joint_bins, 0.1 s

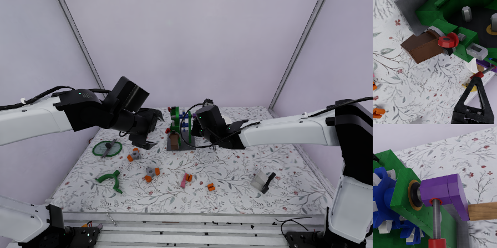R joints 52 110 74 5 29 38, 393 -29 171, 83 30 -48, 14 -93 -35, 12. L joints -49 83 75 -42 -7 -112, 279 118 245, 50 -39 -77, 74 -28 62, 82. Camera -74 2 598, 74 3 -67, 2 -100 -2

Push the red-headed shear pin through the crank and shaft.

128 128 128 128 128 128 0 128 128 128 128 128 128 222
